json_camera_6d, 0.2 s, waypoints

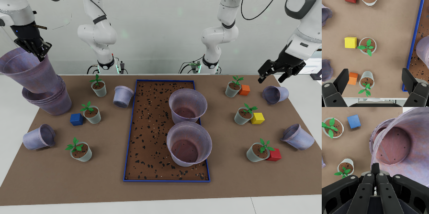R -505 -206 667, -18 55 81, -98 -19 -9, 2. L 452 -105 656, -6 58 82, -100 3 -9, 88. Camera 802, 2 -58 -81
{"right": {"position": [-0.505, -0.206, 0.667], "rotation": [-0.103, 0.813, -0.573, -0.978, -0.188, -0.090], "gripper": 0.002}, "left": {"position": [0.452, -0.105, 0.656], "rotation": [0.074, 0.818, -0.571, -0.996, 0.028, -0.088], "gripper": 0.088}}

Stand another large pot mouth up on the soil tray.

{"right": {"position": [-0.453, -0.227, 0.676], "rotation": [0.044, 0.822, -0.567, -0.984, -0.064, -0.169], "gripper": 0.000}, "left": {"position": [0.452, -0.105, 0.656], "rotation": [0.074, 0.818, -0.571, -0.996, 0.028, -0.088], "gripper": 0.088}}
